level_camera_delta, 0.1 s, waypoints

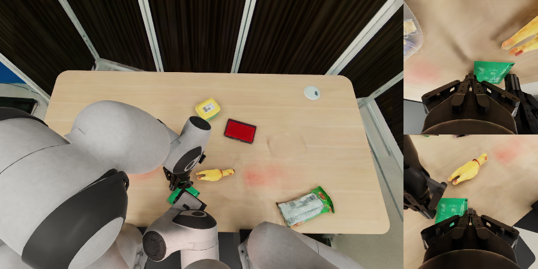R -18 875 66, 27 90 35, 81 -2 -58, 1. L -100 876 131, -31 85 -43, 81 0 -58, 1. Camera 898, 1 93 37, 100 -1 0

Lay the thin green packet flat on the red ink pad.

R496499503500499500499 L503500497500498500499
